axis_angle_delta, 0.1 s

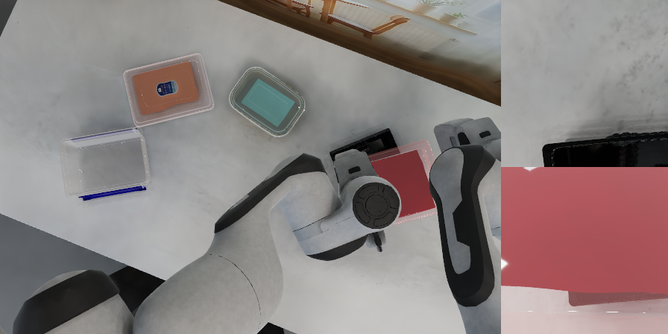R 655 -358 142, -9 16 -98, 74 67 4, 22. L 540 -219 109, 12 -13 -98, 75 66 0, 24. Camera 438 -14 973, 8 4 -100, 40 -92 0

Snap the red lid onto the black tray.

right position: 1.4 3.7 -1.6; rotation: 0.25 0.87 0.43 4.3; gripper: 2.3
left position: 1.4 1.5 1.6; rotation: -0.64 -0.53 0.55 4.4; gripper: 2.4
